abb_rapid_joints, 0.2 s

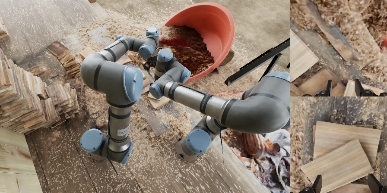R joints -45 -83 -127 -59 91 183, 372 -85 103, 0 3 -100, -66 75 2, 78. L joints -106 -114 -91 -74 84 -12, 513 -50 84, -19 -6 -98, -6 -100 7, 42. Camera -181 16 984, 48 -2 -88, 1 -100 2
T_ROB_R: MoveAbsJ [-45.2,-83.5,-126.5,-59.1,90.9,183.2], vmax, fine, tool0;
T_ROB_R: g_MoveTo 77.9;
T_ROB_L: MoveAbsJ [-106.4,-114.1,-91.2,-74.2,83.9,-12.5], vmax, fine, tool0;
T_ROB_L: g_MoveTo 42.0;

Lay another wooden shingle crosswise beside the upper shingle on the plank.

T_ROB_R: MoveAbsJ [-43.2,-80.8,-128.5,-60.1,90.2,190.8], vmax, fine, tool0;
T_ROB_R: g_MoveTo 78.1;
T_ROB_L: MoveAbsJ [-108.2,-114.0,-91.1,-75.1,83.2,-8.2], vmax, fine, tool0;
T_ROB_L: g_MoveTo 42.3;
